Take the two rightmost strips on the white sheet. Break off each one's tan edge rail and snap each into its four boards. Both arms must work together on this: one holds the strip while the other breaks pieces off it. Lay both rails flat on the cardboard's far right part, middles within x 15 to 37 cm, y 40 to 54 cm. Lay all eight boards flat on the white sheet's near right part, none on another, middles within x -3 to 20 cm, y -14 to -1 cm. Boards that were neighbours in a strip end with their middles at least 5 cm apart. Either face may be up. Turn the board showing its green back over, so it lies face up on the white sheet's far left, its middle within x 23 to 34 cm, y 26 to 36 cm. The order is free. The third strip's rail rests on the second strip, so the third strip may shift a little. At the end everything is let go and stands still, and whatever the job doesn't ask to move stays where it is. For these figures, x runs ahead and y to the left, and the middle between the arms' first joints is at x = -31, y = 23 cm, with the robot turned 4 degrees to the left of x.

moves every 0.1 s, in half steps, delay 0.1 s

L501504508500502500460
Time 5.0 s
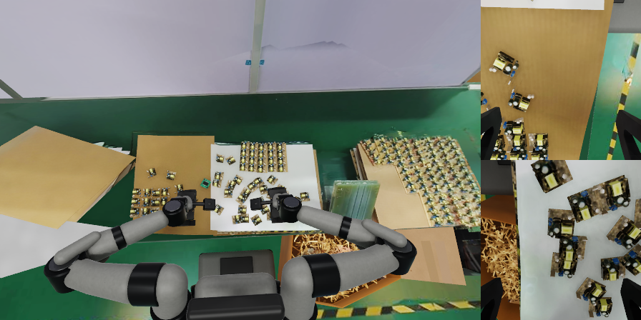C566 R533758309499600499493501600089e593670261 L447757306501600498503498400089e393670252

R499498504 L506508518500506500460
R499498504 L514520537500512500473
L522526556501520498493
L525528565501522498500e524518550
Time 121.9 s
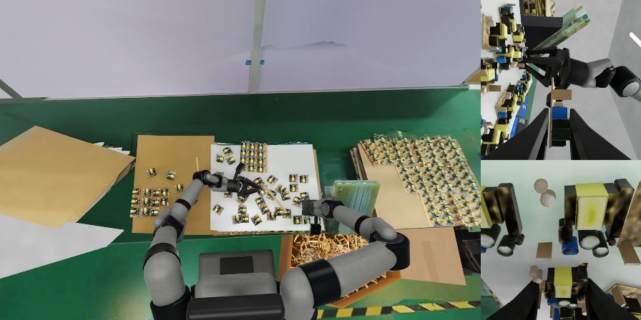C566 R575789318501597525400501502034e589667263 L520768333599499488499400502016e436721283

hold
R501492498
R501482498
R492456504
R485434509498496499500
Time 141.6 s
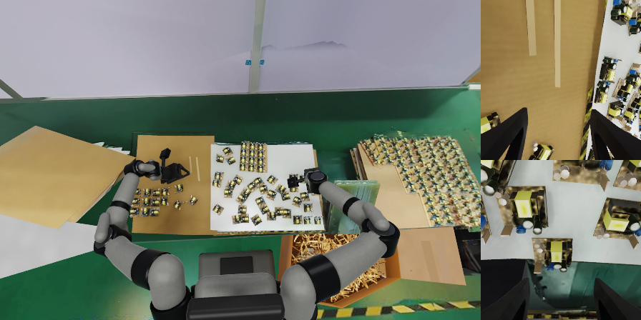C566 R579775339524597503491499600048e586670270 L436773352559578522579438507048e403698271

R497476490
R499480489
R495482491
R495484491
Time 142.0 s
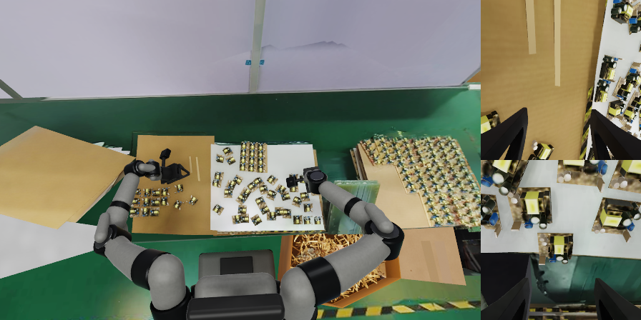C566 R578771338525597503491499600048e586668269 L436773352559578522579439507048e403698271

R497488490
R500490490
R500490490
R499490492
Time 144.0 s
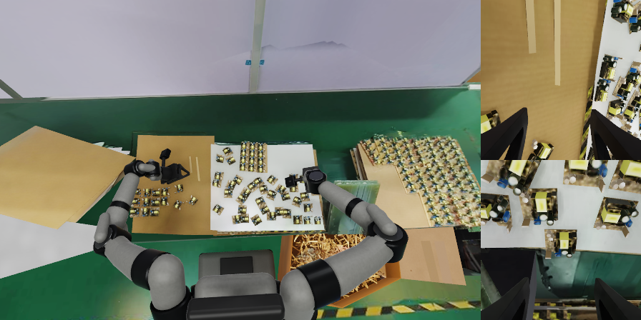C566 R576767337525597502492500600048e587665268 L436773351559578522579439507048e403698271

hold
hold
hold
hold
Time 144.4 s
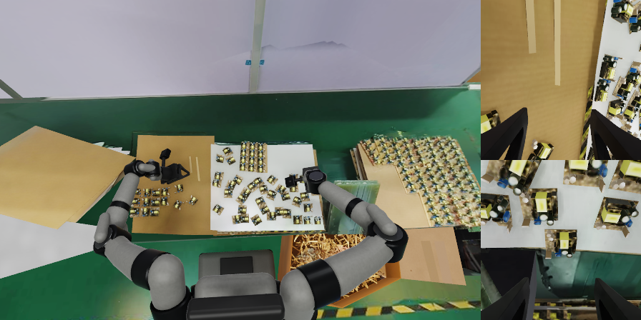C566 R576767337525597502492500600048e587665268 L436773351559578522579439507048e403698271

hold
hold
hold
hold
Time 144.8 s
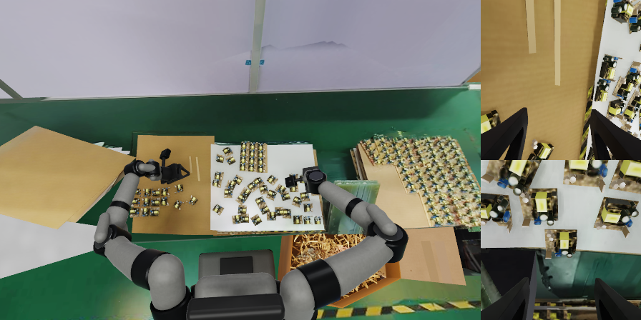C566 R576767337525597502492500600048e587665268 L436773351559578522579439507048e403698271

done
